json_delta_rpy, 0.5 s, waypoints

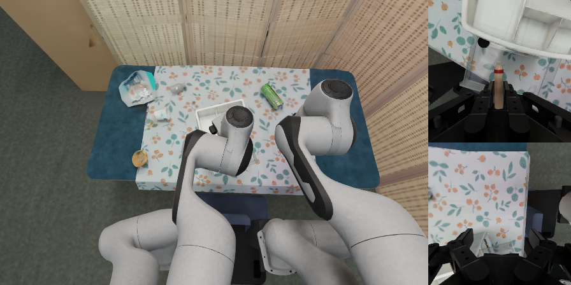R 333 -245 318, 0 -2 -100, -100 -1 0, 85. L 299 -13 259, 4 3 -100, 53 -85 0, 14. Camera 25 30 1059, 37 2 -93, 3 -100 -1

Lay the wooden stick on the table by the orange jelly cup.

{"left": {"position": {"x": -24.2, "y": 131.1, "z": -16.3}, "rotation": {"roll": -0.1, "pitch": 0.2, "yaw": 1.1}, "grip": 0.00}}
